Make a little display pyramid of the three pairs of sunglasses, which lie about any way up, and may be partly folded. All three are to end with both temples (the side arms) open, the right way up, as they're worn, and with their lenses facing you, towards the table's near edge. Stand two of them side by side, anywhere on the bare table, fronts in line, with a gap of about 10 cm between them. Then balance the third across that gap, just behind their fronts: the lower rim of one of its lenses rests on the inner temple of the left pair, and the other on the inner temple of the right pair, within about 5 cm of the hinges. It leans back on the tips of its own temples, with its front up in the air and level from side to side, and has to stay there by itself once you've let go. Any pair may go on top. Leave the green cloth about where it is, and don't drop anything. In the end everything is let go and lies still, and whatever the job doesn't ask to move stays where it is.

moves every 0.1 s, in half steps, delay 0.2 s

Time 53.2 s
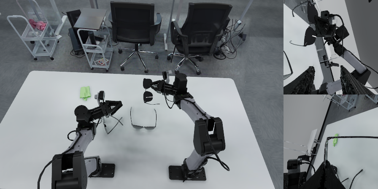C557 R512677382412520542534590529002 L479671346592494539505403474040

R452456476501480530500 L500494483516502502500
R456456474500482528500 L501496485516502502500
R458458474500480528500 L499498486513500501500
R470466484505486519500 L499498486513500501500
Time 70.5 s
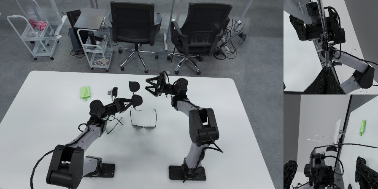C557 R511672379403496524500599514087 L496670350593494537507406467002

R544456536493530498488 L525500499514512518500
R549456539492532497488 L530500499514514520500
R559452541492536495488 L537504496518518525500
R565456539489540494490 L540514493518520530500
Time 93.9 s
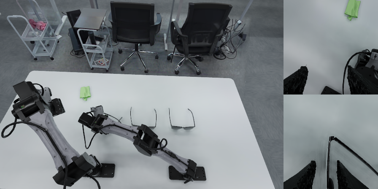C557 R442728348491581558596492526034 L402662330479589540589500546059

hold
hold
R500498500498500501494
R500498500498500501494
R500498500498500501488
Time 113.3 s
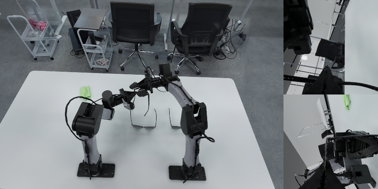C557 R493678379402522496522594473002 L497699381588502548512596474000

L445466446510506498500
R503502501505502496500 L450462444510508498500
R505502502509502495500 L449462445508510499500
R511500502520502490500 L449460473497500497540
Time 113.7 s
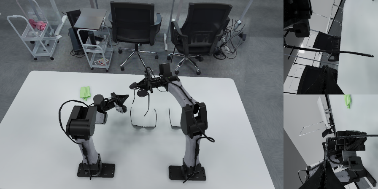C557 R493677378402521494521594473002 L484702377584504554514594470000

R516496502533502485500 L453458507485492495540
R515500505529504487500 L481470507483496496540
R522502502536504482500 L482470524474490493521
R530500499543502477500 L471468537465482492514
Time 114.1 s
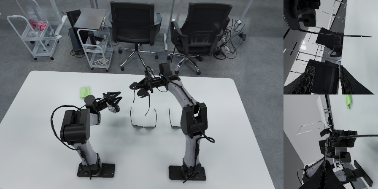C557 R493676377403522494523595480002 L473698377581504558516594471042

R528494500537502479500 L474468532472484494500
R532488494544500476500 L465466533467476493500
R536490488548496475500 L460472530460472492500
R541488480555492470500 L450466532454466492500
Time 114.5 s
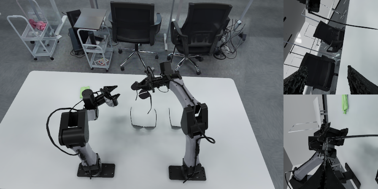C557 R496677377404529497529596493002 L469694383578509563521590461059

R544476474559488469500 L443454531454464492500
R547472467560486466500 L442456516452464493500
R551470459560482466500 L443462503450462492500
R553478454557478465500 L453472490454468492500
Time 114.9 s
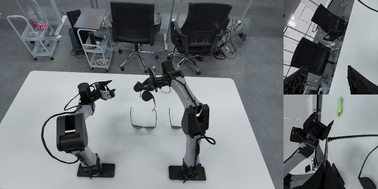C557 R499678376408539499538591514002 L460690390566520572530582450059

R555486453557474465500 L465478481461474494500
R556504450555470464500 L483486479473484496500
R555518449552468463500 L498486479483490496500
R556530446548464464500 L506482483492496497500
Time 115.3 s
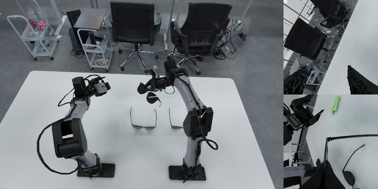C557 R505677371414551500546578542002 L451687392554534577541569440059

R559542443546462465500 L509472486
R560552440543460466500 L512466487
R562556438541456467500 L512464487
R561550436539454468500 L512462487
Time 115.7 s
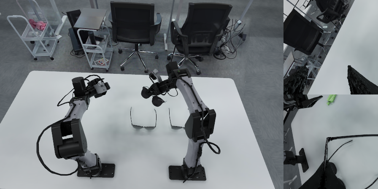C557 R511682366420560498546563563002 L450689391552538576543565438059

R560546434537450468500 L513462489
R561542429536448471500 L513462489
R562542427534446472500 L513462489
R561542425528446474500 L513462489
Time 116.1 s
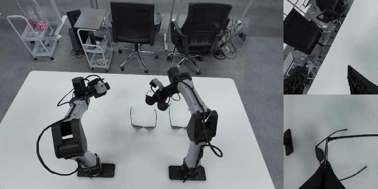C557 R517690359428570493537546581002 L450689391552539576543565437059

R561540425527448475500 L513462489506502498500
R553540432520454479500 L511466489
R549542438516460481500 L508478493
R538528453511472485500 L507490495
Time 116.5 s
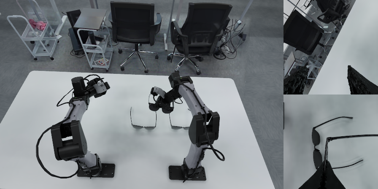C557 R523697352437576488520532593002 L450686391552537577543566439059

R531528464506482487500 L507492497
R526526473506488489500 L507492497
R523528476505492490500 L507490497
R521528481505494490500 L506490498
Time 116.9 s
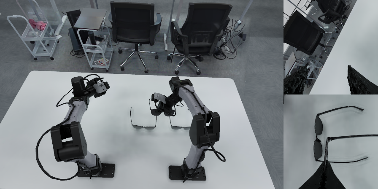C557 R526703347441579483509528596002 L450686390552537577544566439059

R518522486507494491500 L506490498
R519520488507496491500 L506490498
R518520486505496492500 L506490498
R518516486505496492500 L506490498
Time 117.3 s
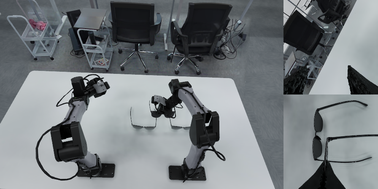C557 R527707346442579482508527596002 L450686390552537577544566439059

R518514486503496492500 L506490498
R518516485503496492500 L506490498
R518514485503498490500 L504494499
R518512485501498491500 L504498499
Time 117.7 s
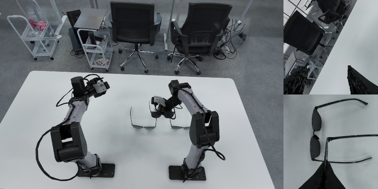C557 R527709347442580483507526596002 L450685390552537577544566439059

R518506485503498490500 L504500499
R518504485501498491500 L504500499
R517506483501498491500 L504500499
R517504483501498491500 L504500499
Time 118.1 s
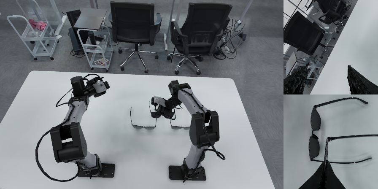C557 R527710347442580483507526596002 L450684390552536577544566439059

R519504482501498491500 L504500500
R519504482501498491500 L504500500
R519504482501498491500 L504500500
R519504482501498491500 L504500499
R519504482501498491500 L504502499
R516502485502498493500 L504502499
R510498492 L504502499
R506498493 L504502499
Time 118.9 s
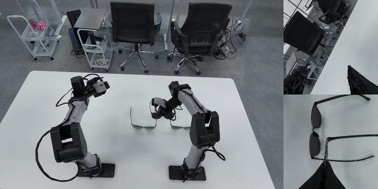C557 R528710345444581483507526596002 L450684390552536577544566439059

R502500495 L504502499
R502500495 L504502499
R502500495 L504500499
R502500495 L504502499
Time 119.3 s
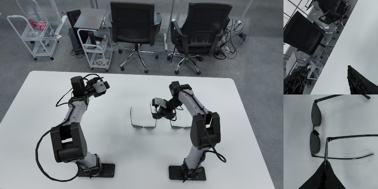C557 R529710345445582483507525597002 L450684390552536577544566439060

R502500495
R502500495
R502500495
R502500495
R500498496
R500498496
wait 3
R500502496
R502506495497500499500
R504512494497498497500
R504514494
R503514497
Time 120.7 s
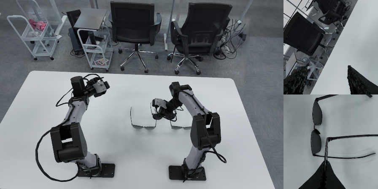C557 R529711344445582483507525597002 L450684390552536577543566439060

R501516497
R501516502
R500518504
R498518507
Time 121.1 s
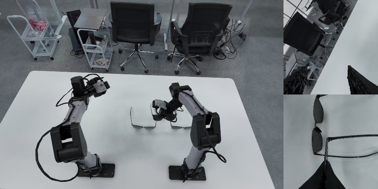C557 R530712343446582481507526596002 L451684390553536577543566439060

R498514507
R498512507
R498510507
R498508507
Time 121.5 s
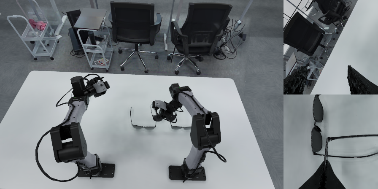C557 R530713343446582482507526596002 L451684390553536577543566439060

R498508507
R498508507
R498508507
R498508507
R500508504
R500508504
R499508503
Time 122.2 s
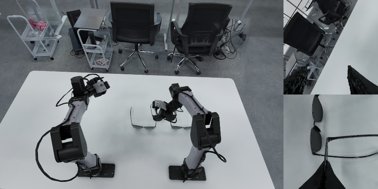C557 R530713343446582482507525597002 L451684390553536577543566439060

R501508502
R500508500
R500508500
R500508500
R500508500
R500508500
R500508500
R500508500
R500506500
R500504500
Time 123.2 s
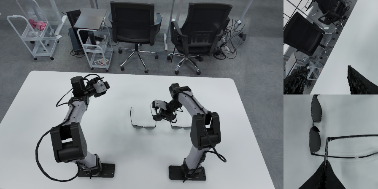C557 R530714344446582483507525597002 L451684390553536577543566439060

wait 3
R500504500
R500506500
R502510499
R501512497
R501510497
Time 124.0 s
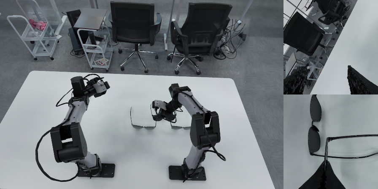C557 R530714344446582482507525597002 L451684390553536577543566439060

R501506497
hold
hold
R501502497499500498514
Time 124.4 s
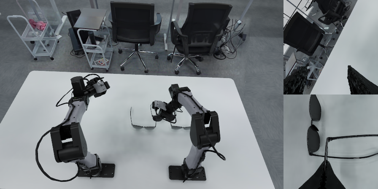C557 R530716344446582482507525596002 L451684390553536577543566439060

R501502497499500498512
R500502500499500498508
hold
hold
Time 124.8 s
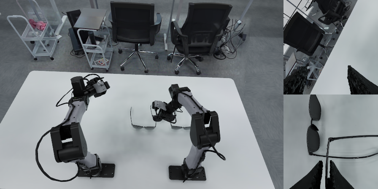C557 R530716344446582482507525597014 L451684390553536577543566439060

hold
R499502498498500501530
R499500498498502501530
R499500498498500501516
hold
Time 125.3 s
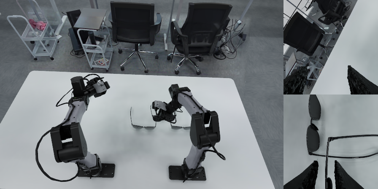C557 R530716344447583482507526596035 L451684390553536577543566439060

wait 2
R502494499
R505488502
R515476505
R522462507
R530446510500502500500
R534436506499502498500
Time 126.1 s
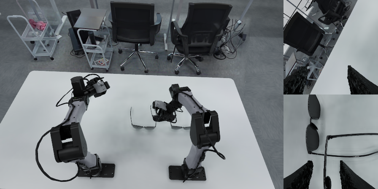C557 R531715345446583483507525597043 L451684390553536577543566439060

R543422507503506492516
R551410510506510489516
R564392510515518483509
R574376508520524479500
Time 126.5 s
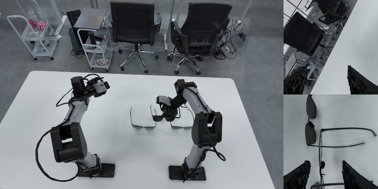C557 R537706350447584488511521597058 L451684390553536577543566439060

R583378493525530475500
R587386486526536473500
R574420476518534476500
R556446478512530480500
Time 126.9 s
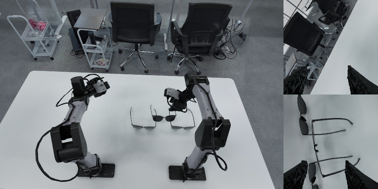C557 R549691353455589505525507597059 L451684390553536577543566439060

R541464484509524484500
R533472485506520489500
R528474485507516491500
R523476487508514493500
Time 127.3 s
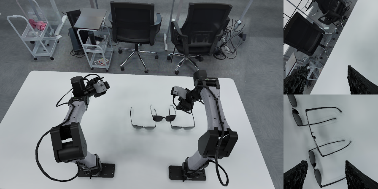C557 R556687352463592513535500594059 L451684390553536577543566439060

R520478486508514493500
R520478486510514492500
R524478489510514492500
R519478493510512494500
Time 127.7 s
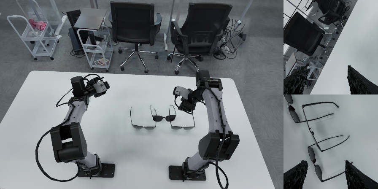C557 R559686351466593516539499592059 L451684390553536577543566439060

R514478497511510496500
R508482499509506496500
R506482500509506496500
R506480500509506496500
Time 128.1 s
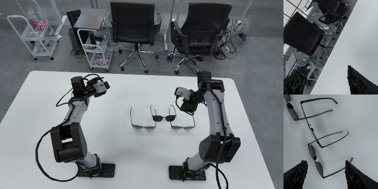C557 R561685350469593517542498591059 L451684390553536577543566439060

R504480500509506496500
R504480500510506498500
R504480500512506498500
R504480500512504498500
R504480500510504498500
R504478500510504498500
R504478500510504498500
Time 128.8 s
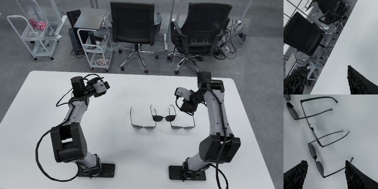C557 R561686350469594517543498590059 L451684390553536577543566439060

R504478500512504498500
R505478502512504498500
R504480500510504498500
R503486501507504497500
R503488503507504497500
R503488503507504497500
